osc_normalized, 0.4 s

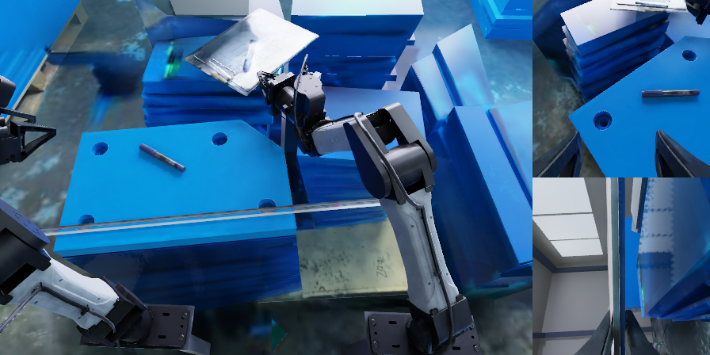R 572 51 279, 79 61 -3, -5 1 -100, 9. L 297 441 415, 69 -42 -60, -51 -86 2, 55. Camera -72 8 888, 50 3 -87, 4 -100 -2

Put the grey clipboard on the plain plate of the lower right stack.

[0.000, -0.014, 0.040, 0.014, -0.019, 0.003, 1.00, 0.000, 0.000, 0.000, 0.000, 0.000, 0.000, -0.11]
